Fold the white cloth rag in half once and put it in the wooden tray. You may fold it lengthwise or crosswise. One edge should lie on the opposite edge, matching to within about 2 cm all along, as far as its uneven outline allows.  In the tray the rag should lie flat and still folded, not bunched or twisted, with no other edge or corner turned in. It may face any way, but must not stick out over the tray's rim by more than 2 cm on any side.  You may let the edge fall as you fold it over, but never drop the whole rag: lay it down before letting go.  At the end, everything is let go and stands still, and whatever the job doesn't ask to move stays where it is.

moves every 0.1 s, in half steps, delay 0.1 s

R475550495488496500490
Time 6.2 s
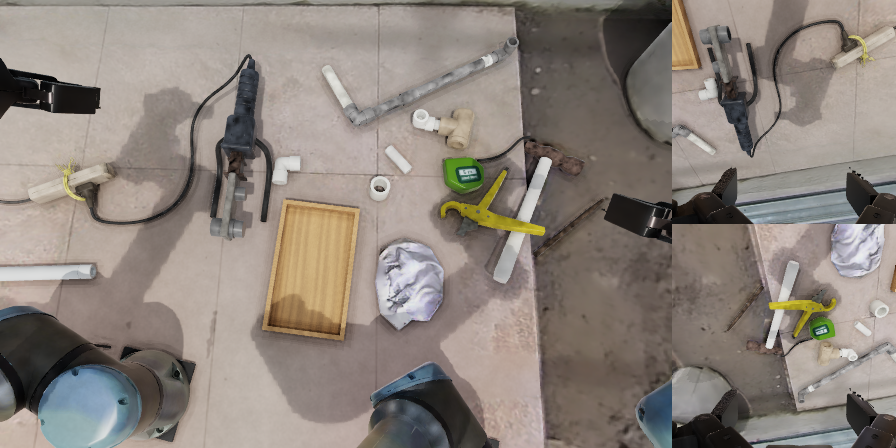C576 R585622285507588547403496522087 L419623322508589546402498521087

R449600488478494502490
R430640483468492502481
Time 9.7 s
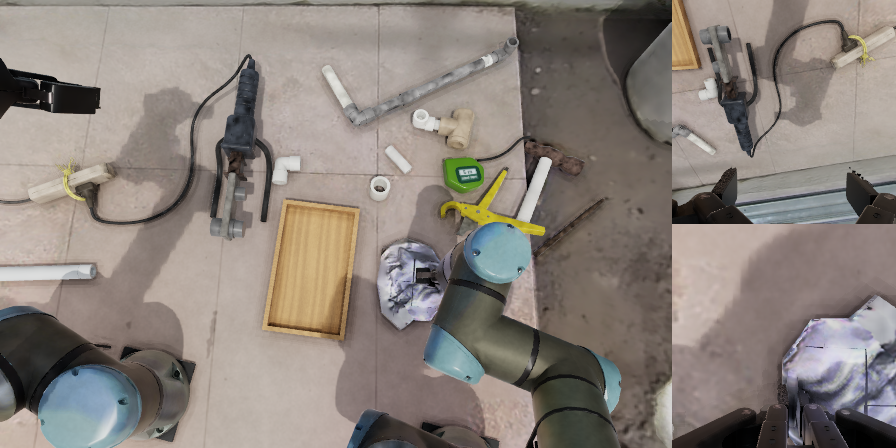C576 R549718276500600499400500507009 L419623322508589546402498521087

R500500500500500500491
hold
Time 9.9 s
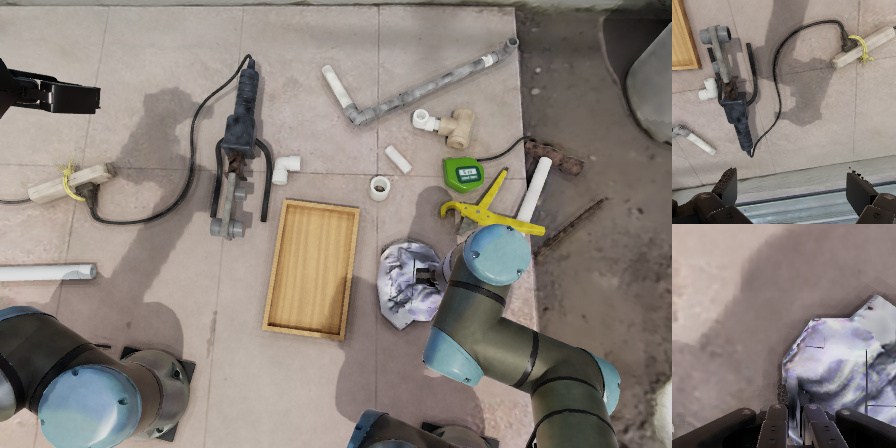C576 R549718276500600500400500507009 L419623322508589546402498521087

hold
R488476502
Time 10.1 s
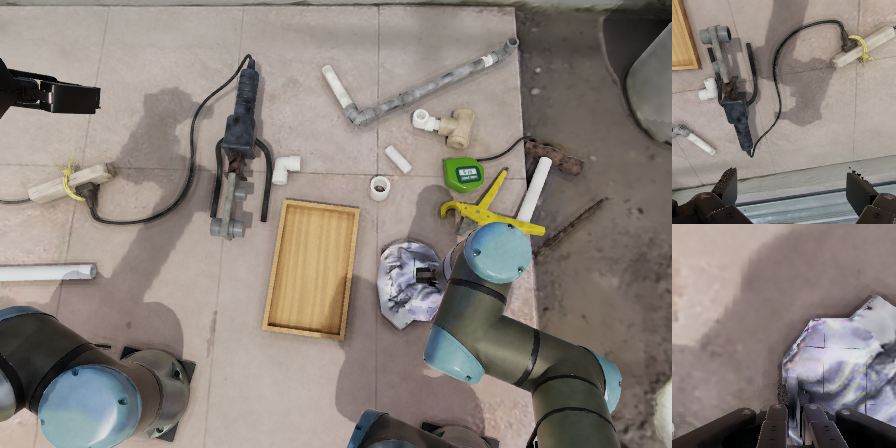C576 R549718276500600499400500507009 L419623322508589546402498521087

R476452503500502500491
R462432505
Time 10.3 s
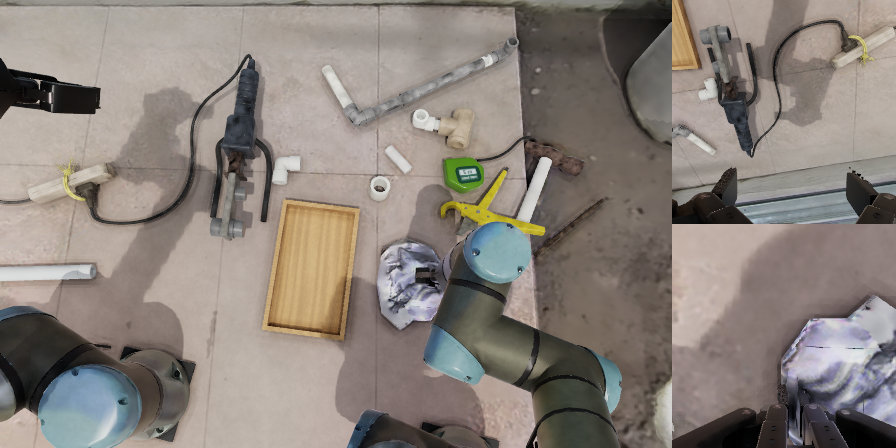C576 R547714276500600499400500507009 L419623322508589546402498521087

R458432506
R449432508502502500491
